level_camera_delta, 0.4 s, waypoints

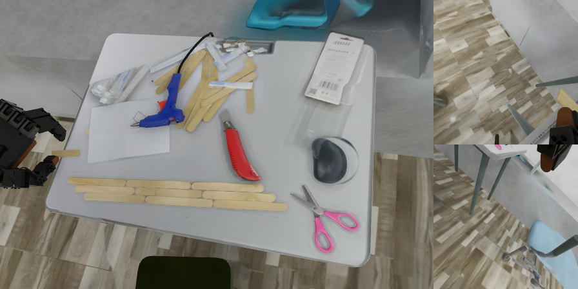R 290 609 -166, 18 61 77, -97 -1 24, 150, tips -94 -46 167, -184 -207 116, -161 -231 111, -38 -90 42, -19 -109 35. L -560 706 337, 6 98 17, 4 -17 99, 47, tips -97 76 147, -101 122 151, -78 141 150, -37 91 42, -19 109 35. Camera 727, -20 90 39, 98 22 0

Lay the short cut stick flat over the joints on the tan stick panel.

Rt500500500m500500500r500500500l500500500 L496500499498501497499m500500500r500500500l500500500
